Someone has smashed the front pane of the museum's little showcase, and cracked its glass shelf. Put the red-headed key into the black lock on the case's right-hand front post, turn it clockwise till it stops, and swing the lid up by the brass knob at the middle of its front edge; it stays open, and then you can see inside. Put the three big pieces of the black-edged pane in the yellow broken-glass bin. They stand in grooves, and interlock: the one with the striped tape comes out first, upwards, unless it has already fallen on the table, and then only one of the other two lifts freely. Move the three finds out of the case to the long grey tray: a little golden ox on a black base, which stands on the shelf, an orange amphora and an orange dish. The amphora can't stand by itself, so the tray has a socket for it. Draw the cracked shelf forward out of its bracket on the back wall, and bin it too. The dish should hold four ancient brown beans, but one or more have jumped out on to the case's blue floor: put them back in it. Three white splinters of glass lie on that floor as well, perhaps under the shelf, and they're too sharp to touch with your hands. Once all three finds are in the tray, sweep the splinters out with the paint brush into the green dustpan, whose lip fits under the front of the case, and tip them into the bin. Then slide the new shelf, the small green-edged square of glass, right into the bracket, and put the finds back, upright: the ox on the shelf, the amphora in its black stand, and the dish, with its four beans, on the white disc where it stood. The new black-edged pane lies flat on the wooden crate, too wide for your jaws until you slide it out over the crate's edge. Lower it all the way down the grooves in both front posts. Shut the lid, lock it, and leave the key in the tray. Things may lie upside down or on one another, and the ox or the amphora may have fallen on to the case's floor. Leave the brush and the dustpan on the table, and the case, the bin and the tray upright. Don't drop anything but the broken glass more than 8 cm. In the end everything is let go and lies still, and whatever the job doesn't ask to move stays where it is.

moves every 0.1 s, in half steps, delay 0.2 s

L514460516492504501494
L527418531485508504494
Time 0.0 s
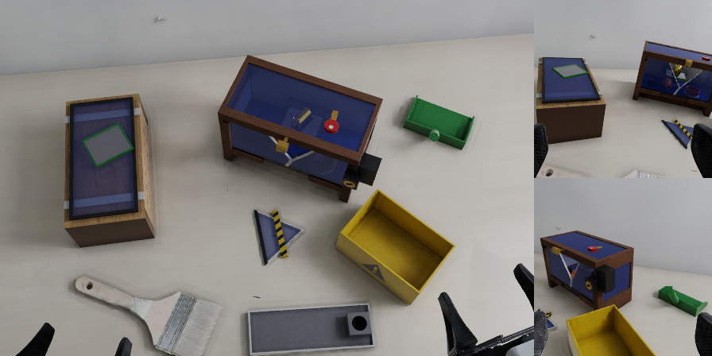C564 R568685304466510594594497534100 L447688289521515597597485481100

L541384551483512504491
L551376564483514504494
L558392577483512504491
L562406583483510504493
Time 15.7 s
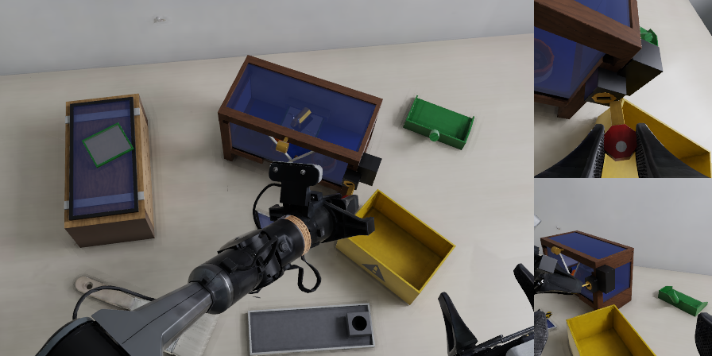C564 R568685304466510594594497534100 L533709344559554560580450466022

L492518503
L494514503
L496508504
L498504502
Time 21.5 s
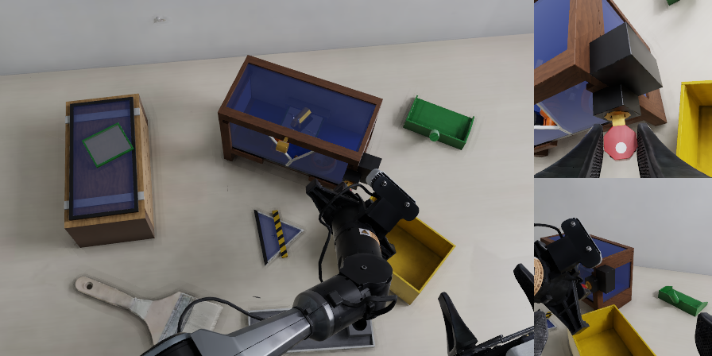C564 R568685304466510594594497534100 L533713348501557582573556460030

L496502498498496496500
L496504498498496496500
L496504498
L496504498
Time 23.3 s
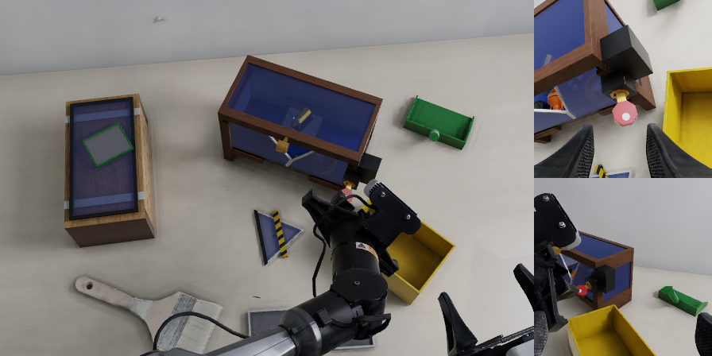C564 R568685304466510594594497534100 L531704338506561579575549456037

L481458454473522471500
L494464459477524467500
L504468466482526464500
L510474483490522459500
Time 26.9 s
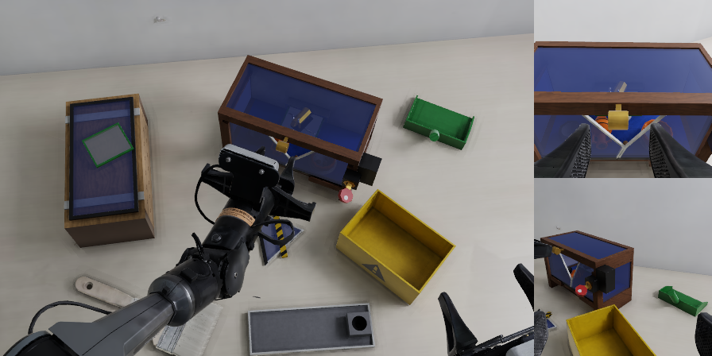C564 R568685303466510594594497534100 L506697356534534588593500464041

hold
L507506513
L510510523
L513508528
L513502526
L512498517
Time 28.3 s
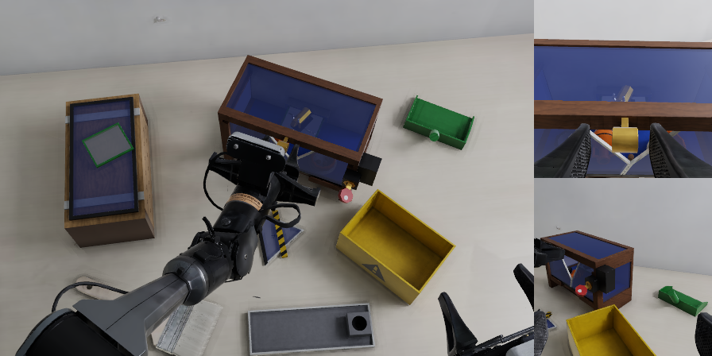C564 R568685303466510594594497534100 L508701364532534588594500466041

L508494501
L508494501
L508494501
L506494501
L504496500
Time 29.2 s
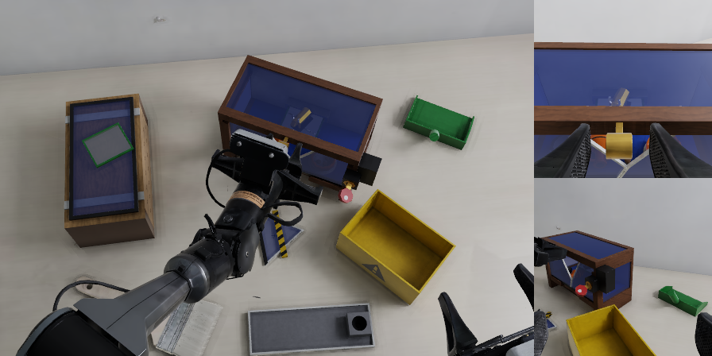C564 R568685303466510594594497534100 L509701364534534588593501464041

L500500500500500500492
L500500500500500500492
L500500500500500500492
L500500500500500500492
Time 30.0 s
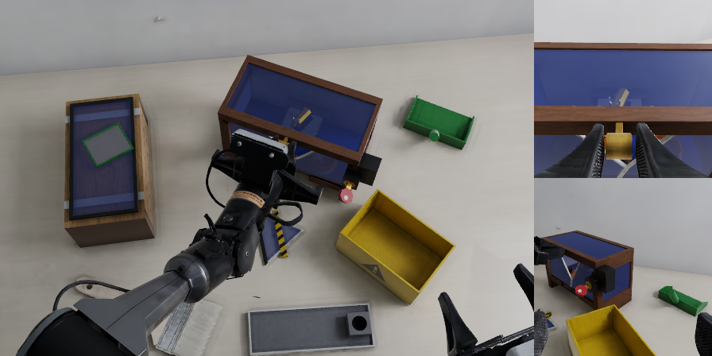C564 R568685303466510594594497534100 L509701364534534588593501464021

L500500500500500500493
L502500498500500500493
L502500498500500500495
L502500498500500500506
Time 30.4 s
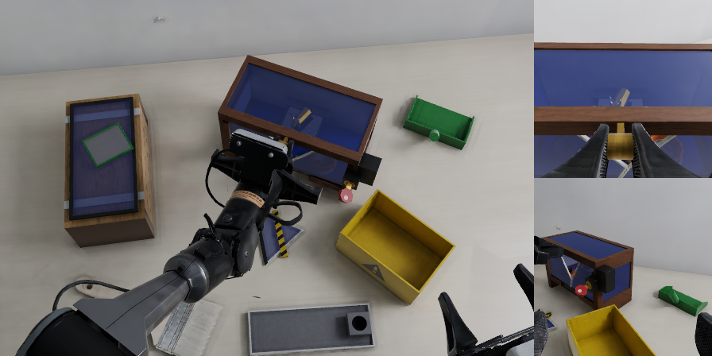C564 R568685303466510594594497534100 L509701364533534588593501464016

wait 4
L500466504506500499500
L501432508511500495500
L504404519517500494500
L509378527521500492500
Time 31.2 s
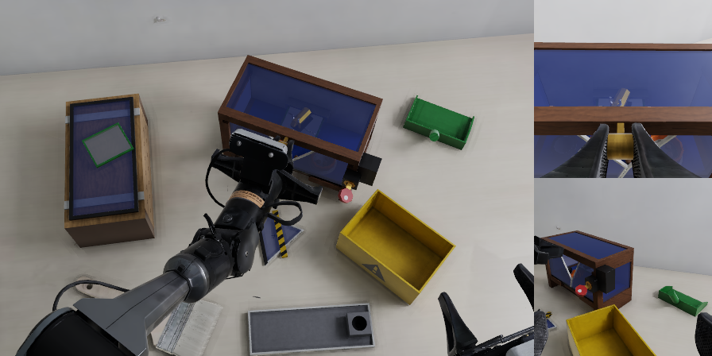C564 R568685303466510594594497534100 L509701364533535588593501464016

L516362542527500491500
L522350555531500489500
L525358563533500489500
L525380565529498491500
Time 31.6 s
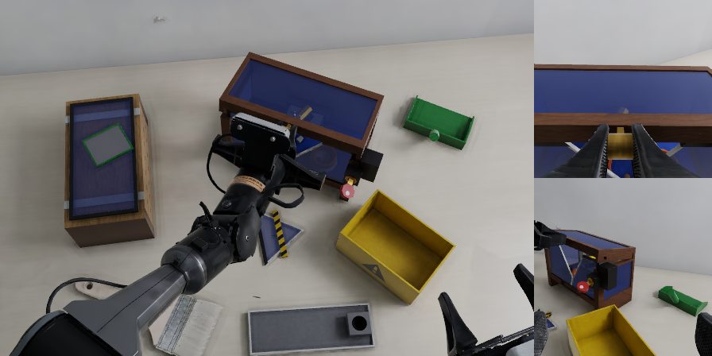C564 R568685303466510594594497534100 L510691368534531589593500464016

L529420569521500494500
L528446573517500496500
L530458574515500496500
L529470567512500497500
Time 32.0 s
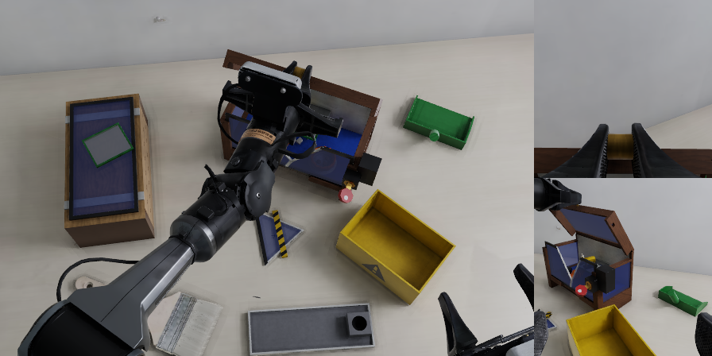C564 R568685303466510594594497534100 L515671380535514593593500464016

L523482553510500499500
L519490544508500499500
L516494538506500499500
L514496534506502501500
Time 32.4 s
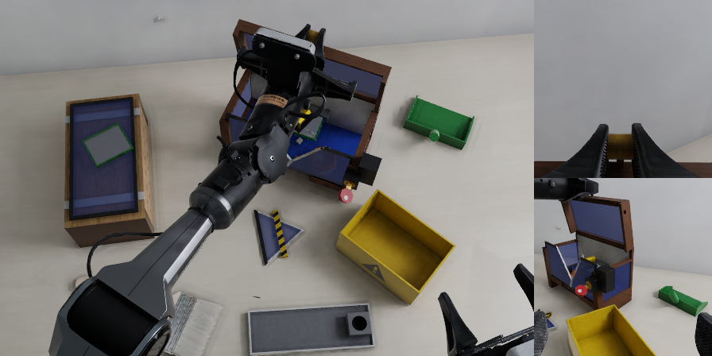C564 R568685303466510594594497534100 L520667391535506593594500465016

L513498528
L512498521504502500500
L508500515
L507500513
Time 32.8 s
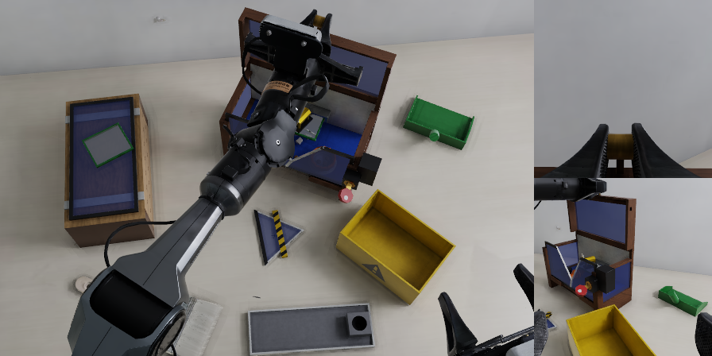C564 R568685303466510594594497534100 L522666396535503594594500465016

L509500513502502502500
L508500515504502502500
L508500515
L507500509
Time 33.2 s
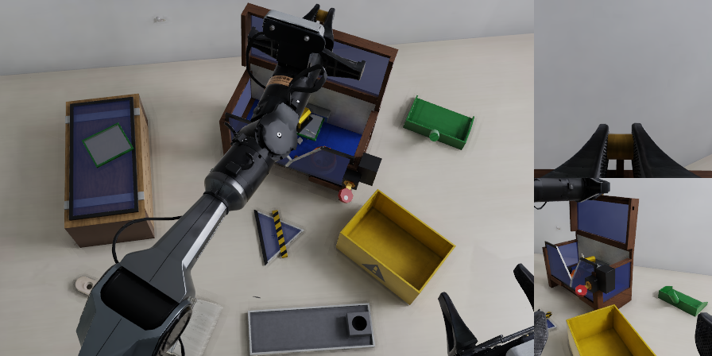C564 R568685303466510594594497534100 L523666399535501594594499465016

L504500504
hold
hold
hold
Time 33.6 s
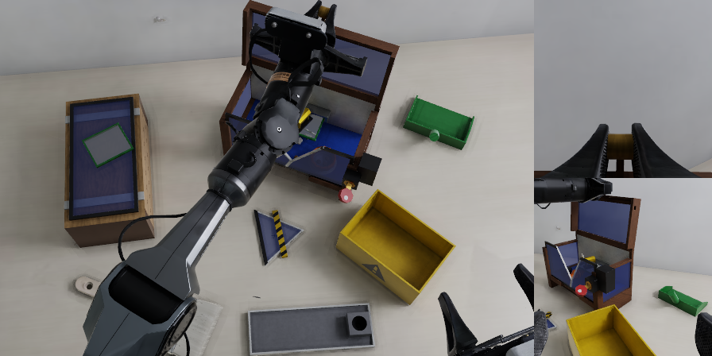C564 R568685303466510594594497534100 L523667401535500594594499465016

L502500498502502502523
L502500498500502502523
L502500500500500500513
hold
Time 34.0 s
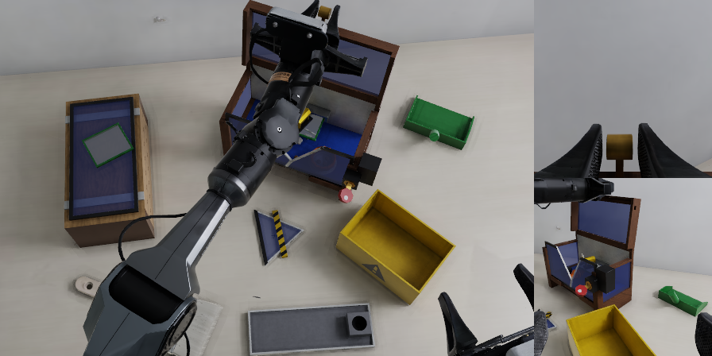C564 R568685303466510594594497534100 L524666401536500593593501464031

hold
hold
hold
hold
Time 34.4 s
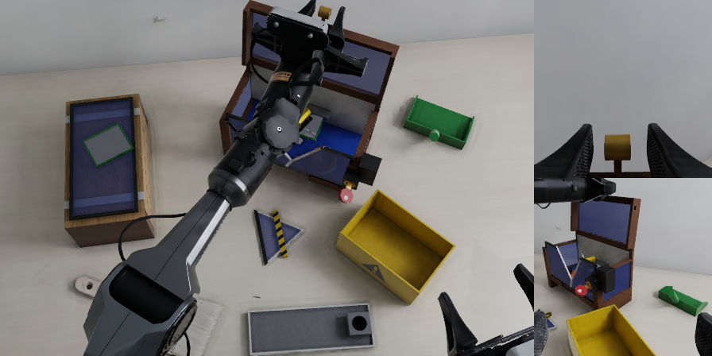C564 R568685303466510594594497534100 L524667401536500593593501464038

hold
hold
R475482505495490506500 L494490479
R452464513489482511500 L486478458
R442452516488478515500 L485472450
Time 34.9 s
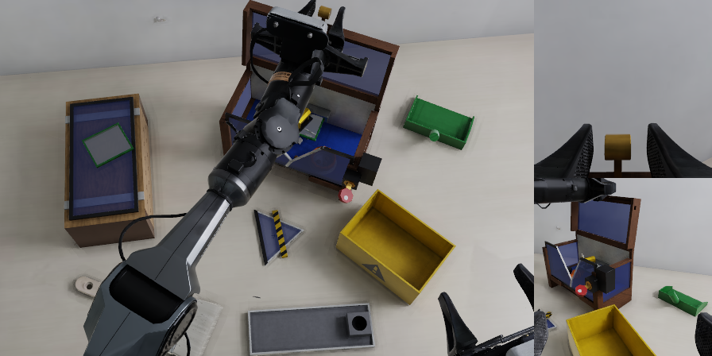C564 R567685304466511593594497535100 L524667400536501593593501464038

R437446523490480517500 L473454451502502498500
R433450529488480517500 L465444452502504500500
R428452535486482517500 L455442455498504502500
R447462526491488513500 L463458468
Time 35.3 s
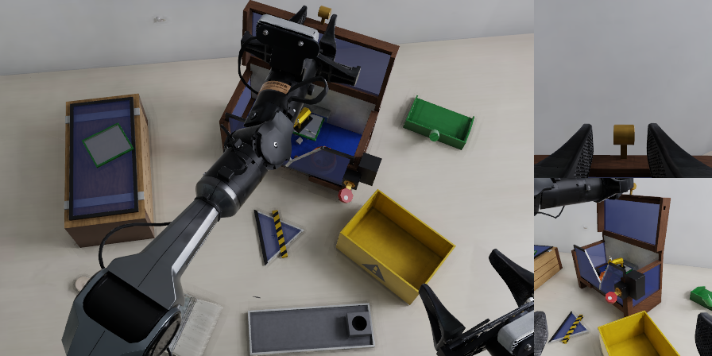C564 R558680306454516587589506546100 L520663394536502593593500464038

R448472533491494513500 L453462469496502502500
R443478544487496511500 L448468462494502503500
R434478553485496512500 L442466456491502505500
R454480539491500511500 L457472467494502503500
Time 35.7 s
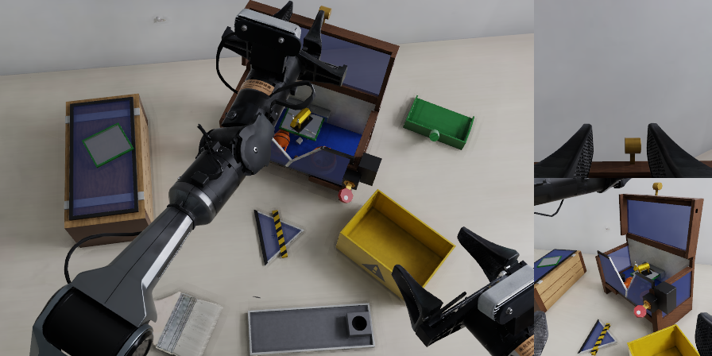C564 R549675311446520582584515552100 L514655388537502593593500463038

R454492539491502507500 L456476463494502503500
R445504544490504503500 L450480456491502505500
R434510553488504503500 L441482447489500507500
R455504541494506501500 L454484461493500505500
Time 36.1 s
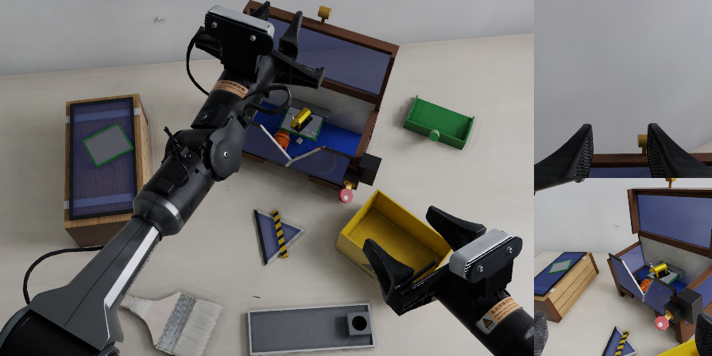C564 R540674318443525579582524552100 L507649382538506592593500462038

R460514540492508499495 L452486457493500505500
R453528541490508495495 L449494450491500505500
R443536548488508495500 L440496441487500505500
R460526536492506495500 L454496457492498503500
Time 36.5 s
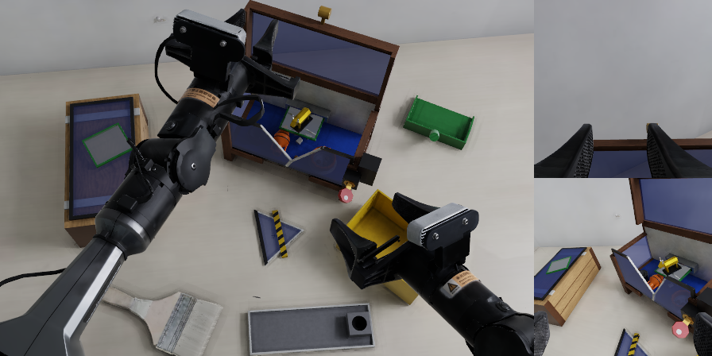C564 R531677325445531578583529548097 L499645374538510592593500462038

R462532532493508493500 L455500455491498505500
R460542532493508491500 L451506447489498505500
R454558535489510489500 L442510438487498507500
R467542527493508491500 L457506453491498505500
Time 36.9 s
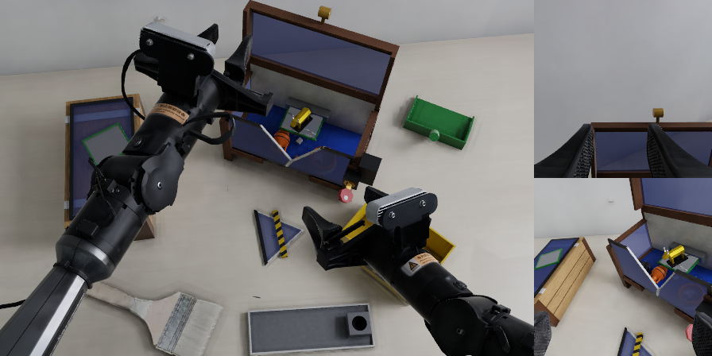C564 R523684330449538577586529543095 L491643366537515592593500463038

R470546521495508489500 L455510451491496505500
R470554521495510487500 L452518445489496505500
R463568522492510485500 L443522436487494505500
R474550515495508487500 L457518453490496503500
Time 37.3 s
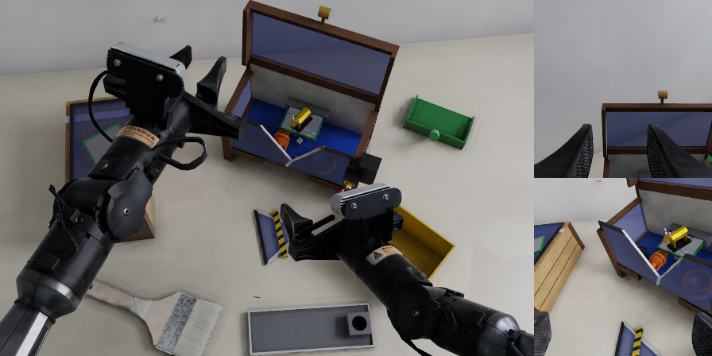C564 R517693334455545577589526537095 L483643358536519591593500464038

R481546512495508487500 L457520451490494503500
R483548510497508488500 L454528443489494505500
R481556510496508485500 L445534434487492505500
R487540507497506488500 L459526451491494505500
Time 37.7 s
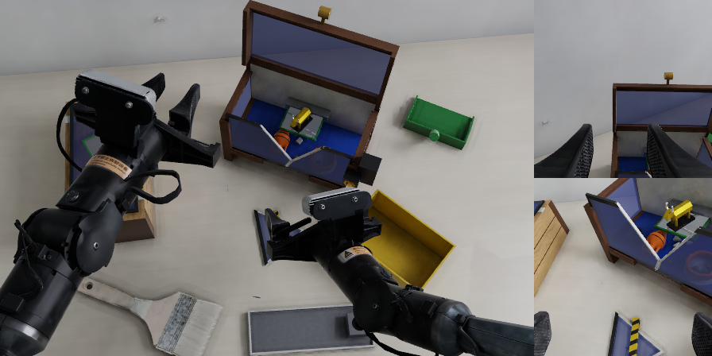C564 R512703336462552576592522532095 L476645349533524591594500466038

R489536505497506488500 L461528452489494505500
R492538503497506488500 L458534445489494505500
R490546503497506488500 L449542436487492505500
R494532501499504490500 L461534454489494505500
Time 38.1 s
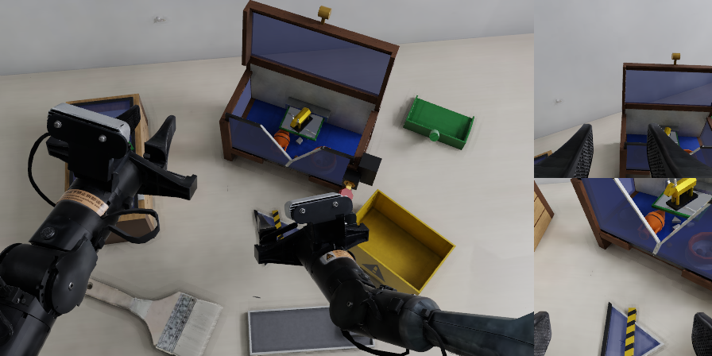C564 R510710337468557576595517528095 L470648340530529591595500469038

R496532502499504490500 L463536454489492505500
R496534502499504488500 L457542447489492505500
R494542499498506486500 L450548436487490505500
R496530500499504490500 L463538454490492503500
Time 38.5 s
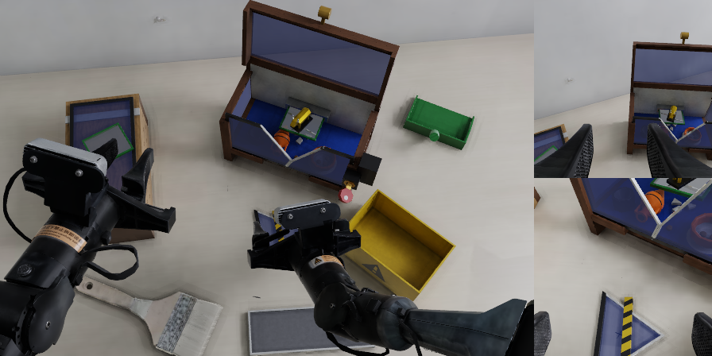C564 R508717337473560575596512525095 L463652332526533591596501472038

R498530500499504490500 L465542454489492505500
R498534500499504490500 L461548448489490505500
R496540498499504488500 L456554443487490505500
R496530498499504490500 L464544456490492503500
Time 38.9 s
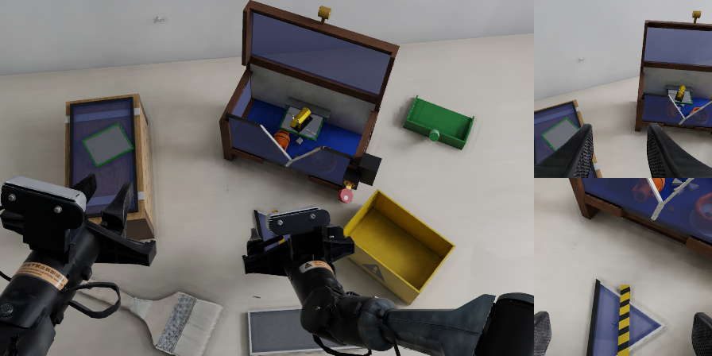C564 R508723336478563575597507523095 L457657323522538590597501476038

R500516500501502492500 L470540463492492503500
R502504502 L477538467494494503500
L477538467494494503500
L477534473494494503500
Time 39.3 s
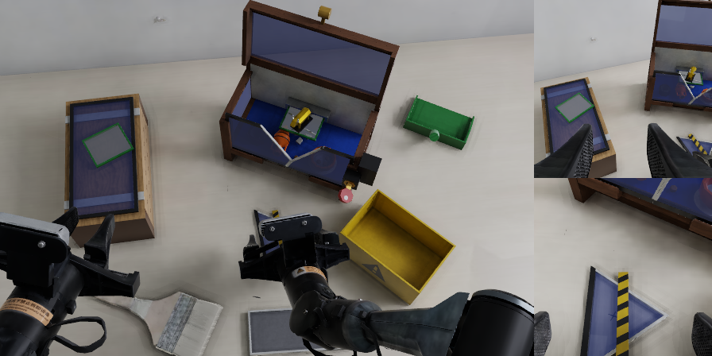C564 R507728336482565574598503521095 L452662316517542589598501480038

L480530478494494503500
L484526480494494503500
L486524482494496501500
L486524484494496501500
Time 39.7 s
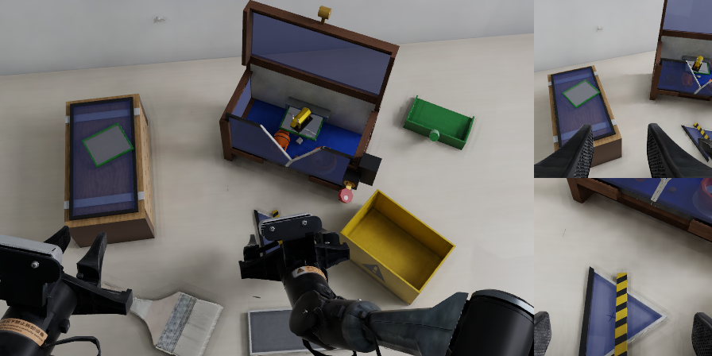C564 R507728336482564574598502521095 L449666312515544589599502483038

L488524485496498504500
L490524483496496502500
L491520487
L493516491
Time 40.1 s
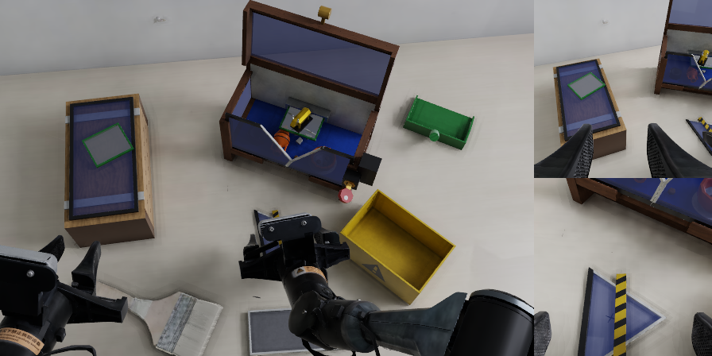C564 R507728336483564575598502521095 L447668310513545589599502485038

L494514495
L496514496
L496514496
L496512496
L496510498
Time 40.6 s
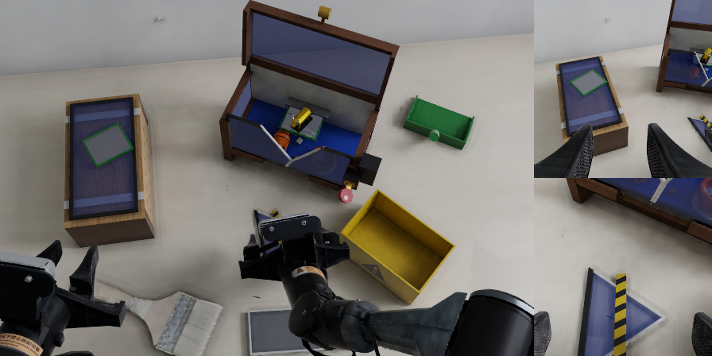C564 R507728336483564575598502521095 L447668309512545588599502486038

L498506498
hold
hold
hold
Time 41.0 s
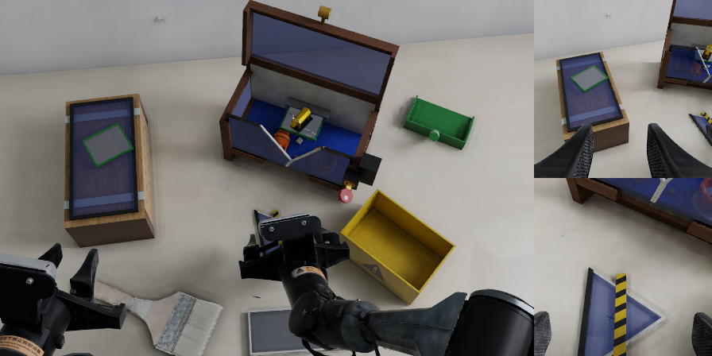C564 R507728336483564575598502521095 L446670309511546588599502486038

hold
R499514508
R498526516
R498532518
R498526520500502502500
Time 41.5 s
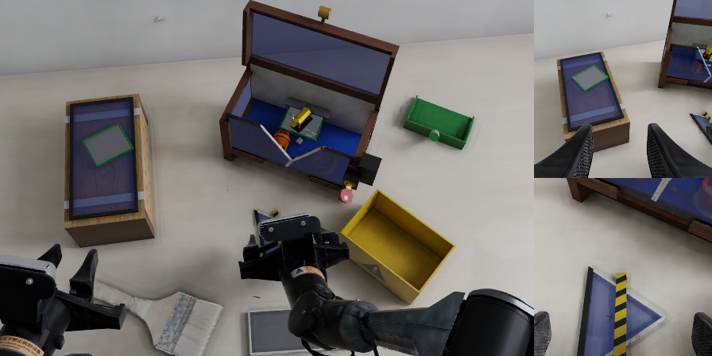C564 R507729336483564575598501521095 L446670309511546588599502486038

R498518516
R499514514
R499514512
R499516512
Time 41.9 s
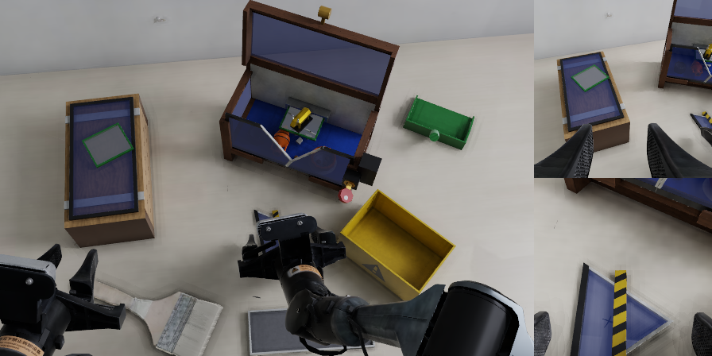C564 R507733338484565575598501521095 L446670309511546588599502486038

R501516512
R501514512
R501508508
R499504506
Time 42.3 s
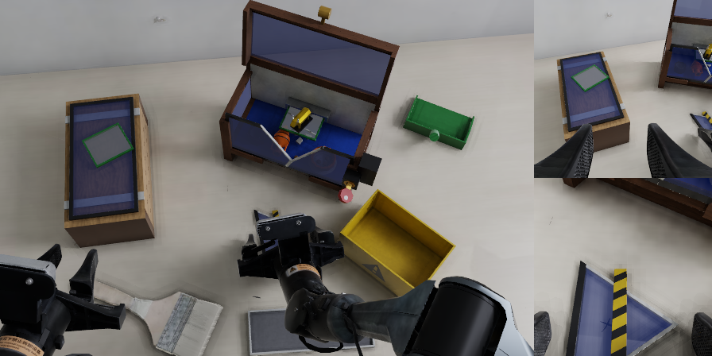C564 R507736339484565574598501521095 L446670309511546588599502486038

R499500506
R502498504
R502498504
R502498504
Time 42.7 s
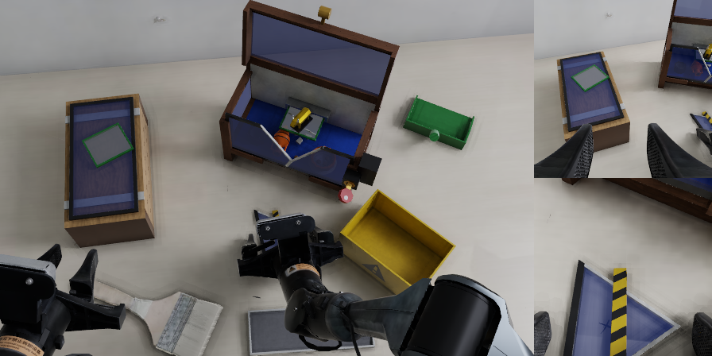C564 R506737340483565574598501521095 L446670309511546588599502486038

R502498504
hold
hold
hold
